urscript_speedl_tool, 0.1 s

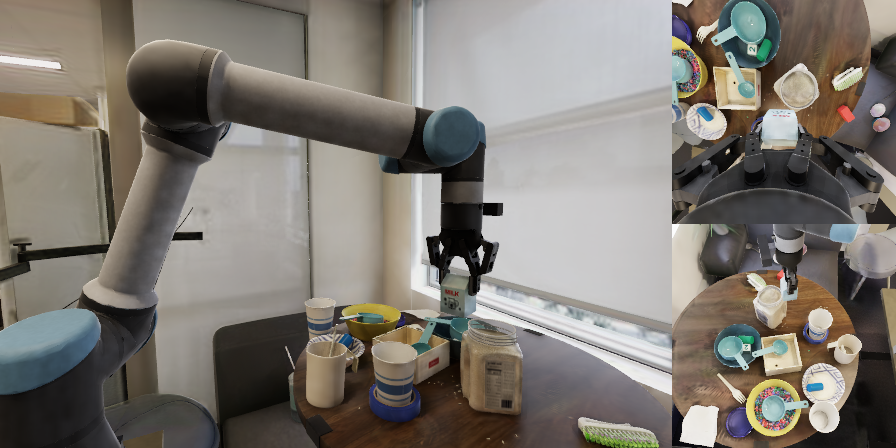R 236 168 618, -1 100 0, 66 1 -75, 48. Camera 409, 0 8 100, 100 1 0

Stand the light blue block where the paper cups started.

speedl(in_tool([-0.131, 0.185, -0.024, 0.00, 0.00, 0.00]), a=5)
rq_move(232)
